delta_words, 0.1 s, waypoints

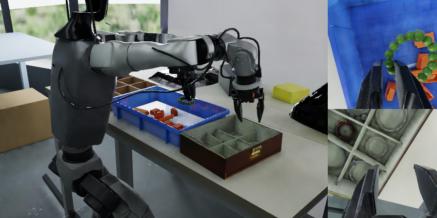R 225 328 754, 21 97 9, 90 -16 -39, 39. L 92 358 998, 18 94 -28, -83 -1 -56, 12. Camera 454, 0 37 93, 100 0 0

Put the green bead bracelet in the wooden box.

R up 1 tipnear 1 open 1 L left 5 up 2 away 11 tipaway 0 close 12
